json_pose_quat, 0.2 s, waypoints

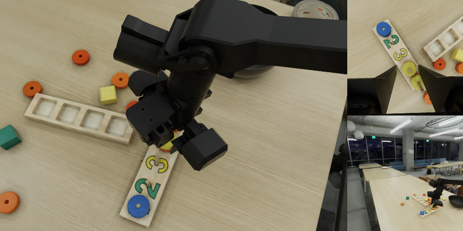R 491 -73 54, 24 20 -95, 66 -75 1, 48. Camera 456 129 549, 4 -44 -89, -100 -9 -1
{"arm": {"position": [0.491, -0.073, 0.054], "rotation": [0.052, -0.924, -0.350, -0.148], "gripper": 0.048}}

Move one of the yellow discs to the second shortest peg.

{"arm": {"position": [0.489, -0.077, 0.053], "rotation": [0.050, -0.924, -0.350, -0.144]}}
